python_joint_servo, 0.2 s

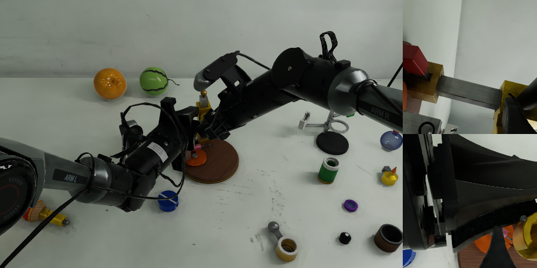R joints 23 131 -108 33 40 -51, 506 2 109, 38 54 -75, 82 -58 0, 41. L joints -26 128 -70 3 -48 -102, 528 35 106, 88 -46 -12, 19 12 97, 24. Camera 18 28 527, 74 -2 -67, -1 -100 1
right.servo_j([0.396, 2.278, -1.886, 0.568, 0.701, -0.889])
right.gripper.move(0.041)
left.servo_j([-0.445, 2.227, -1.213, 0.045, -0.842, -1.781])
left.gripper.move(0.024)

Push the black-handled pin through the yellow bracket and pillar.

right.servo_j([0.369, 2.270, -1.875, 0.553, 0.687, -0.881])
right.gripper.move(0.042)
left.servo_j([-0.427, 2.211, -1.177, 0.022, -0.853, -1.784])
